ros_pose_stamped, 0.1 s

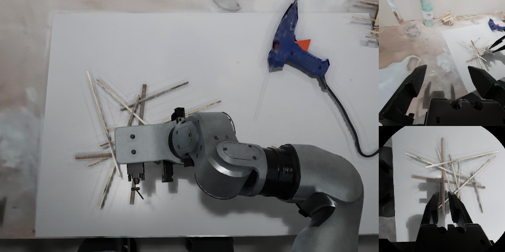R 208 0 58, -4 39 -92, 100 9 0, 17. L 151 283 156, 74 -31 -59, -33 -94 8, 82. Camera 155 -8 688, 15 -7 -99, 3 -100 8
right_pose: {position: {x: 0.2084, y: -0.0002, z: 0.0577}, orientation: {x: -0.660, y: -0.724, z: -0.133, w: 0.149}}
right_gripper: {position: 0.0171}
left_pose: {position: {x: 0.1511, y: 0.2830, z: 0.1563}, orientation: {x: 0.883, y: -0.130, z: 0.437, w: 0.111}}
left_gripper: {position: 0.0818}

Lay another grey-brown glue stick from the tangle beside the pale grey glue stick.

right_pose: {position: {x: 0.2085, y: -0.0002, z: 0.0512}, orientation: {x: -0.658, y: -0.725, z: -0.134, w: 0.150}}
right_gripper: {position: 0.0181}
left_pose: {position: {x: 0.1511, y: 0.2830, z: 0.1564}, orientation: {x: 0.883, y: -0.130, z: 0.437, w: 0.111}}
